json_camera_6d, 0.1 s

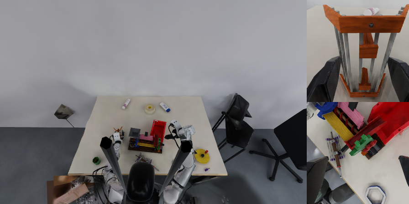R 112 228 860, -60 35 72, 68 -25 69, 82. L -303 262 1102, -13 -62 77, 99 -9 10, 57. Camera 1061, 1 -65 -76
{"right": {"position": [0.112, 0.228, 0.860], "rotation": [-0.424, -0.902, 0.086, 0.679, -0.253, 0.689], "gripper": 0.082}, "left": {"position": [-0.303, 0.262, 1.102], "rotation": [-0.009, -0.781, -0.624, 0.991, -0.090, 0.098], "gripper": 0.057}}

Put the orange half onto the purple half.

{"right": {"position": [0.112, 0.228, 0.860], "rotation": [-0.423, -0.902, 0.086, 0.680, -0.252, 0.689], "gripper": 0.082}, "left": {"position": [-0.302, 0.260, 1.100], "rotation": [-0.011, -0.781, -0.625, 0.991, -0.092, 0.097], "gripper": 0.017}}
